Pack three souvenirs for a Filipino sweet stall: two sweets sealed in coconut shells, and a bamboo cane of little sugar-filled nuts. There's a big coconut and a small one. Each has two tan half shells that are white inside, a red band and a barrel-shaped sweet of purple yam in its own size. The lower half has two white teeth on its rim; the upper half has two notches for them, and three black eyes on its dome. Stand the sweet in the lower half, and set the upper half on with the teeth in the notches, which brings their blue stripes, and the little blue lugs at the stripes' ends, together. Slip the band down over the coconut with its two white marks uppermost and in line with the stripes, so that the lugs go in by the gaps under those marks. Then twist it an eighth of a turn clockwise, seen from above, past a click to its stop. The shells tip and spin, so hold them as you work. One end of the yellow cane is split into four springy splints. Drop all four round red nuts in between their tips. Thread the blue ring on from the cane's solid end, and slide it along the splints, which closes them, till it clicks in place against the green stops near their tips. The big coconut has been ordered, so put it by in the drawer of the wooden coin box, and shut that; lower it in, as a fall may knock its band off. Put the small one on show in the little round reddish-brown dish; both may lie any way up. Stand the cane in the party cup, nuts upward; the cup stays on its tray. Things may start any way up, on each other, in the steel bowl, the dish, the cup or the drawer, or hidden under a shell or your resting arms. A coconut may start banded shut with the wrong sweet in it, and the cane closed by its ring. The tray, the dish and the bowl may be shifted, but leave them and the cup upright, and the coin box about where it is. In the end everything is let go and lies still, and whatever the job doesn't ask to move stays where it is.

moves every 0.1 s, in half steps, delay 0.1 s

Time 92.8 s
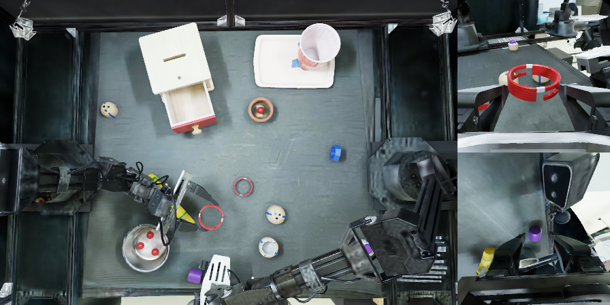C586 R478706186465593488479480404053 L489686228589514457543500590056

R488470505
R489470502
R490470504
R490472504
R491474502
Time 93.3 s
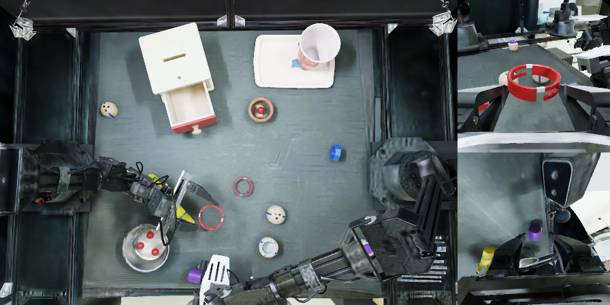C586 R477705187465593489479480404053 L489686228589514457543500590056

R494478500
R497484497
R499490499
R499494501
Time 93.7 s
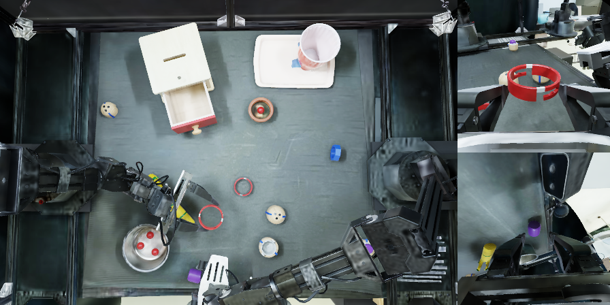C586 R476702187464592488479479404053 L489686228589514457543500590056

hold
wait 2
R499514499500500500493
R497526497500500500493
R497532500
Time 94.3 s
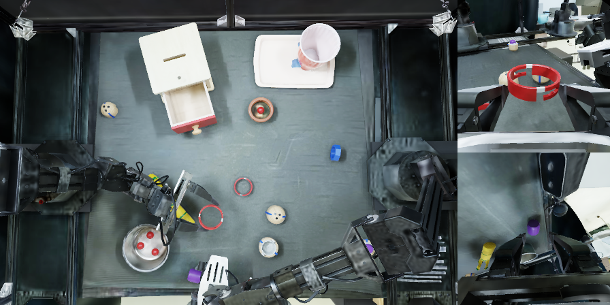C586 R476702186462592487479478405047 L489686228589514457543500590056

R500534503
R503540503
R503544506
R503546506
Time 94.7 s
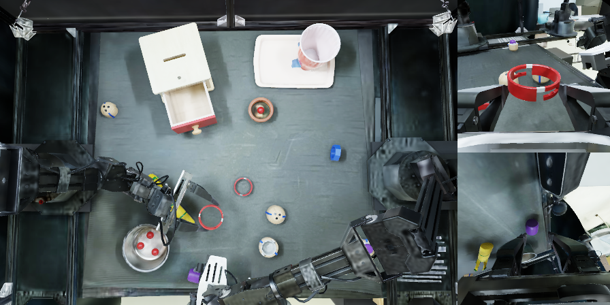C586 R475703186461591486480477405047 L489686228589514457543500590056

R503546503
R504550504503502495500
R504542504
R505536506
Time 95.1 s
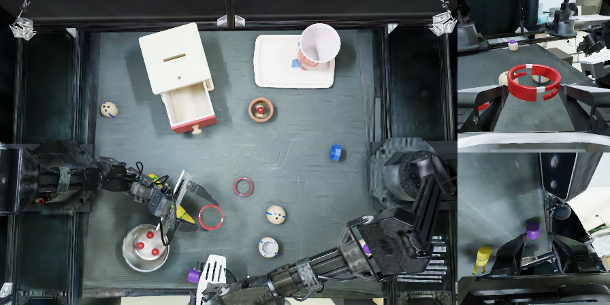C586 R475706186462591487480478405047 L489686228589514457543500590056

R507530505
R507530505
R507530505
R507532505
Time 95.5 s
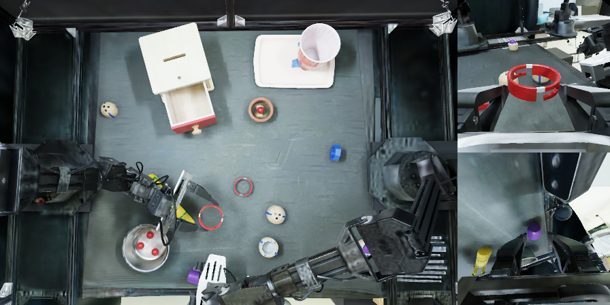C586 R475707186462591487480478405047 L489686228589514457543500590056

R505526506
R505516503
R503508503
hold
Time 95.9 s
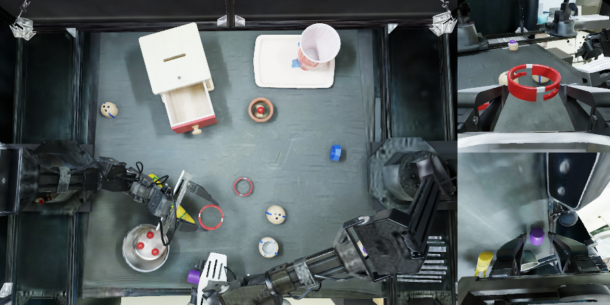C586 R475710186463592488479479405047 L489686228589514457543500590056

hold
hold
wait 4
R500500500500500500460
R500498500500500500460
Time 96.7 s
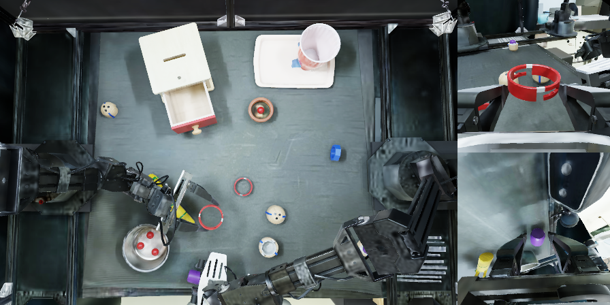C586 R475710186463592488479479405033 L489686228589514457543500590056

R499500501500500500468
R499498499500500500469
R500500500500500500469
hold
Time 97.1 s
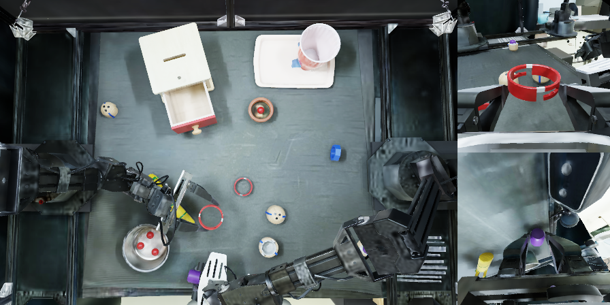C586 R475710186463592488479479405032 L489686228589514457543500590056

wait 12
R503462500
R503424500
R510406502493510504490
R508394500485518511490
R518408502479528513490
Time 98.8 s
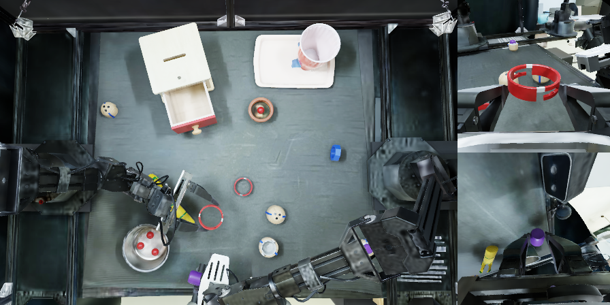C586 R477700187463592488473477407032 L489686228589514457543500590056

R527428506477532513490
R529440506475534511490
R531446505475534511490
R531450502475532511490
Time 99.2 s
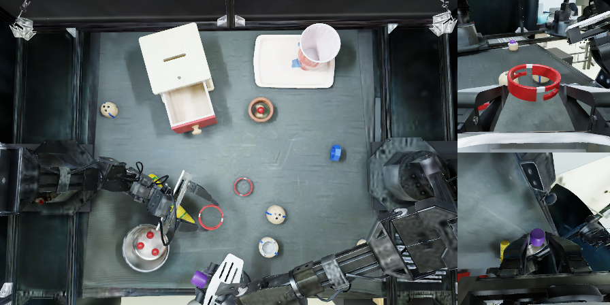C586 R481691191455588485453462420032 L489686228589514457543500590056

R534456499475532511490
R536464498472530511490
R536472498471528510490
R535480501470528508490
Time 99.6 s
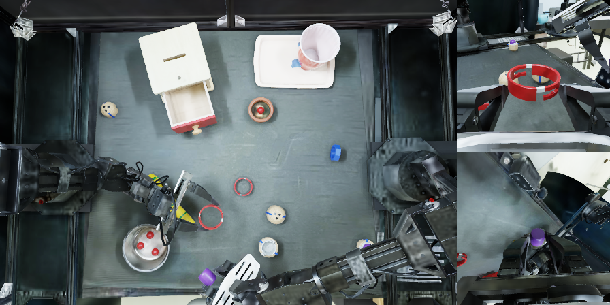C586 R486686193446583483439448440032 L489686228589514457543500590056

R535484503468526507490
R535486501466524507490
R534488502466524507490
R534490505464526505490
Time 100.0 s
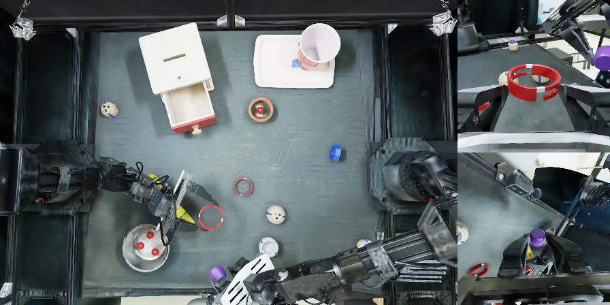C586 R492685195440577477432436463032 L489686228589514457543500590056

R532490506464526505490
R532492506463524504490
R531492507463522504490
R531494507462522502490
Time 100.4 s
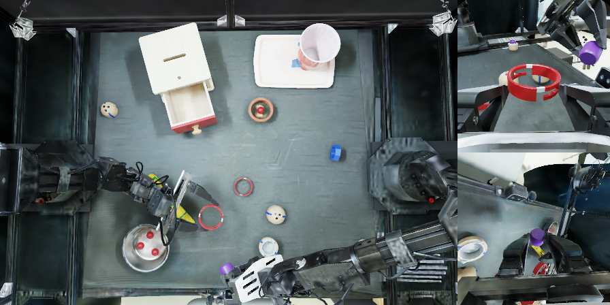C586 R498685196435570471429430490032 L489686228589514457543500590056

R529494512462524502490
R523496511470520497490
R519496507479514495490
R515498505477510502490
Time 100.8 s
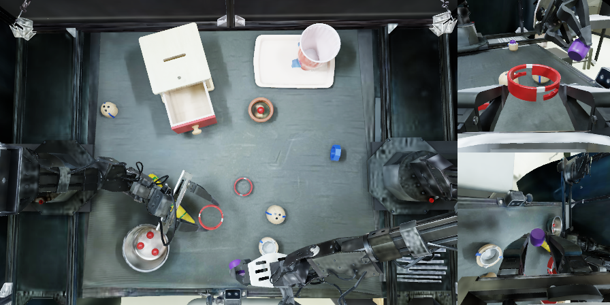C586 R503684199432566467428432513032 L489686228589514457543500590056

R514494504471510510490
R518494508466514507490
R525496510463520498490
R529498512462520494490
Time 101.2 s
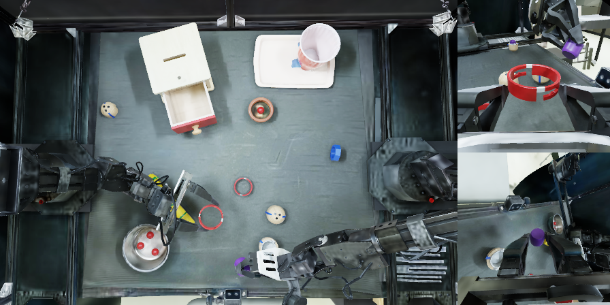C586 R506684200428558462431435532032 L489686228589514457543500590056

R529500512461520495490
R529502512461516495490
R529504512459516493490
R528508510459514493490
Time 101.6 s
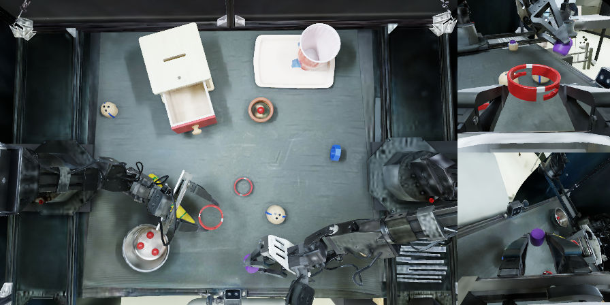C586 R511684202425551458434449556032 L489686228589514457543500590056

R531510510459512493490
R531516510458510492490
R531518510457510490490
R528520510461508489490
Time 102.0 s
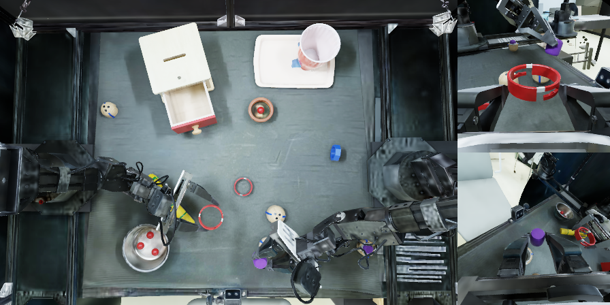C586 R516686204424543452438470572032 L489686228589514457543500590056

R525524507468506491490
R522526507474504491490
R515522502483502493490
R515520502486502494490
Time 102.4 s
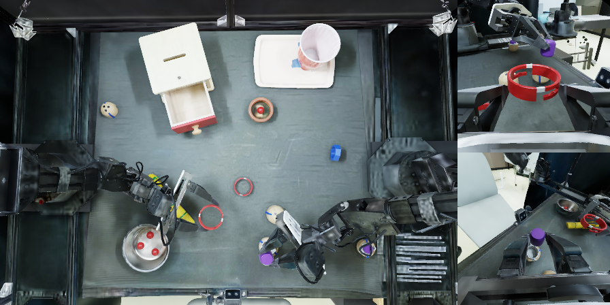C586 R519688205423537448440485578032 L489686228589514457543500590056

R515520502485502492490
R515524505482502492490
R517524507482504492490
R515522505486502494490
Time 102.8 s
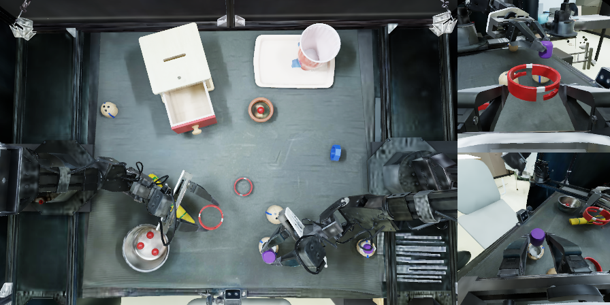C586 R521689206423534445441496581032 L489686228589514457543500590056

R511518501493500495490
R507514502
R507514499
R507514499
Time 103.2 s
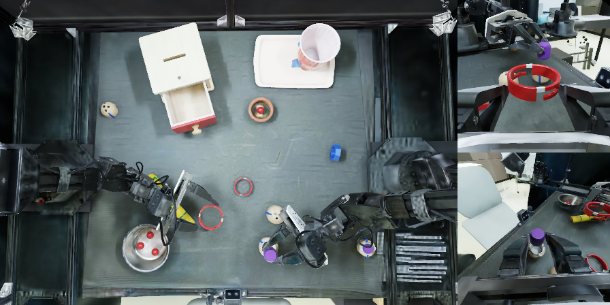C586 R522690206423532445441498581032 L489686228589514457543500590056

R508514500
R504508499
R503506500
hold
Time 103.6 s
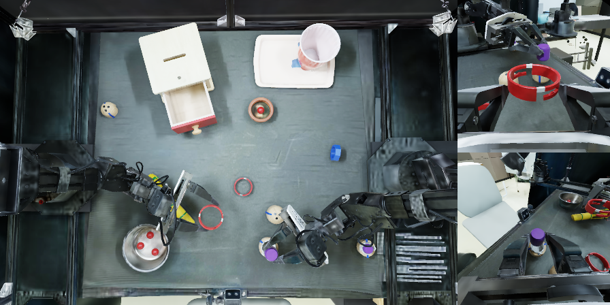C586 R522691206424533445441499581032 L489686228589514457543500590056

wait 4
R501504501
R501510504
R500514503
R498518504
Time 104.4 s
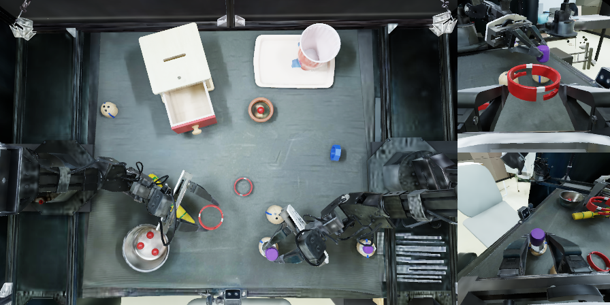C586 R523693206424534444441500581032 L489686228589514457543500590056

R498524504
R497522503
R497520503
R497514503
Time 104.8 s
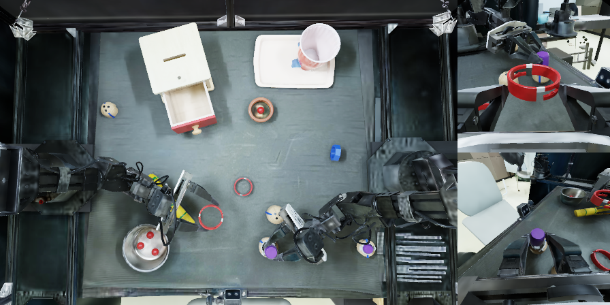C586 R523697207424534444441500581032 L489686228589514457543500590056

R499510501
R497510503
R497514503
R499514501
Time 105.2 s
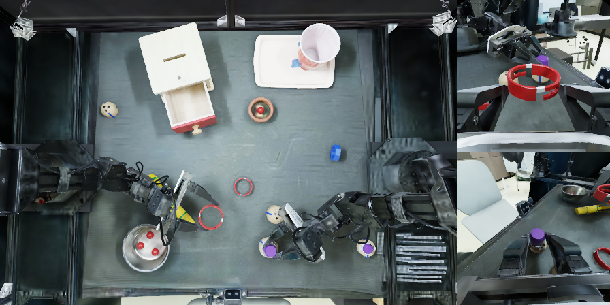C586 R523700207424534444441501581032 L489686228589514457543500590056

R497510503
hold
hold
R497498503
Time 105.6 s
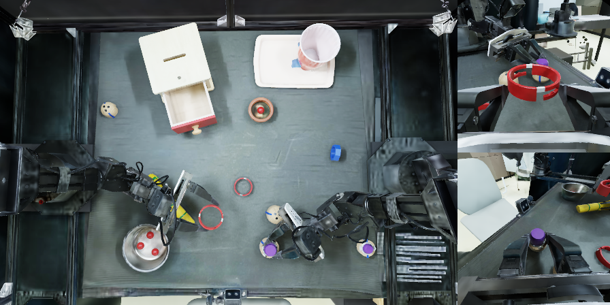C586 R523701207424534444441501581032 L489686228589514457543500590056

R496498501
hold
hold
hold
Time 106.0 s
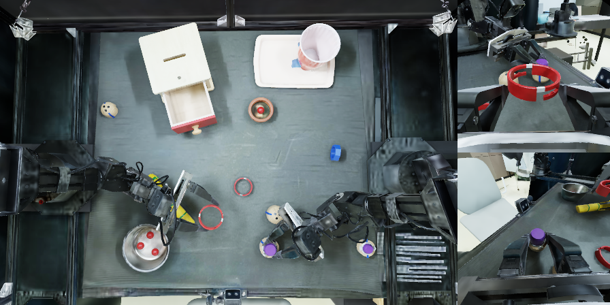C586 R523701207424534445441500581032 L489686228589514457543500590056

R497496500
R499496499
R499496499
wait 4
R499498499497500500531
R500498500499500501531
R499498499499500501526
R499500499500500500507
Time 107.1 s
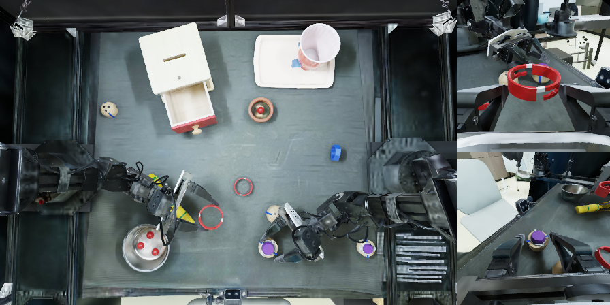C586 R523701207424533444441500581061 L489686228589514457543500590056

hold
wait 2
R507490505
R515474508
R519466515499500487500
